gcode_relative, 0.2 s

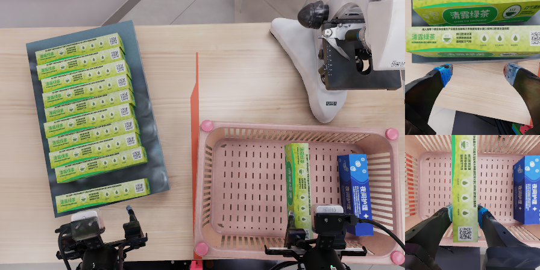R 203 -207 147, 54 -2 -84, -4 -100 0, 26. L 214 178 104, 62 13 -77, 17 -98 -3, 79. Camera 292 -18 714, 13 -1 -99, -3 -100 0

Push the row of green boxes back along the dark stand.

T1 G91 G1 X0.0 Y0.0 Z0.0 A0.0 B0.0 C0.0 S0.2
T2 G91 G1 X14.8 Y4.6 Z-5.9 A-0.2 B-0.2 C0.9 S80.2
